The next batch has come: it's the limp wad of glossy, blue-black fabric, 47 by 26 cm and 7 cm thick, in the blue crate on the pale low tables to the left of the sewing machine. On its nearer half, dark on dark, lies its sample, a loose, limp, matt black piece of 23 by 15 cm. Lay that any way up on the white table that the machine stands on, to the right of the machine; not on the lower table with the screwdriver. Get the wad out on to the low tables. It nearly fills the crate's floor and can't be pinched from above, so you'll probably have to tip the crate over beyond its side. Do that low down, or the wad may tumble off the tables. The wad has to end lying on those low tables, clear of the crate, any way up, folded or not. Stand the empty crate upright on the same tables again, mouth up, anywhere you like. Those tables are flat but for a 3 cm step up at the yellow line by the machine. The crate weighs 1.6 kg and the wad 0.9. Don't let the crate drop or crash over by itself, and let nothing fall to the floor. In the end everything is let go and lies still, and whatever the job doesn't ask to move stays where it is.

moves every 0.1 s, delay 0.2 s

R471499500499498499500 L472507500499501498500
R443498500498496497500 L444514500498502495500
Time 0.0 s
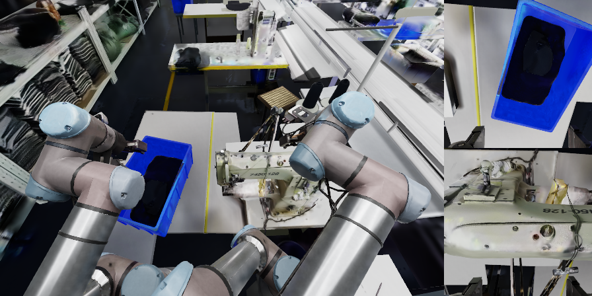C550 R567635366499588547400502495088 L420636360496589546400499495088

R416497500497495496500 L418520501497503493500
R398496500496494495500 L400525501496504491500
R389496500496493494494 L391526501496504490500
R385494500497493494494 L385526501496504490500
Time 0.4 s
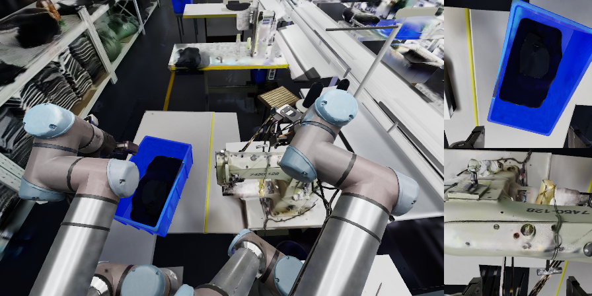C550 R556634366499589545400503492088 L410639360500590544400502496088

R383493499497492494492 L383526500497504490500
R382493499497492494490 L382527500497504490500
R381495499497492494494 L381527500497504489500
R381496500496492494500 L382528499496504489500
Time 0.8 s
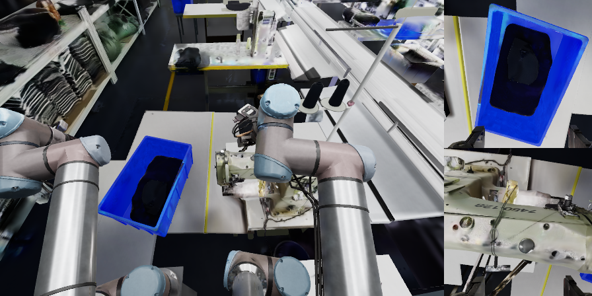C550 R529634366501591542401507486082 L383645360509591540400510499088

R382501501496492494495 L382528499496504489500
R382505501495492494500 L382529499496504489500
R383512502495492494495 L382529499496504490500
R384518502494492494495 L382529499496504490500
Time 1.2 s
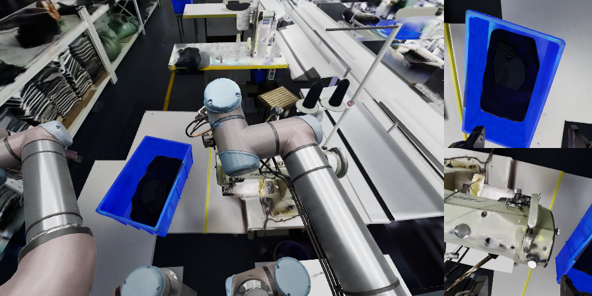C550 R501633366503592539403511479078 L355652360518591537402519502088

R386525503494491494494 L382530499496504490500
R387530504493491494495 L382530499496504490500
R389537506492491494495 L411523499497503492500
R390542507491491494500 L440517499498502494500
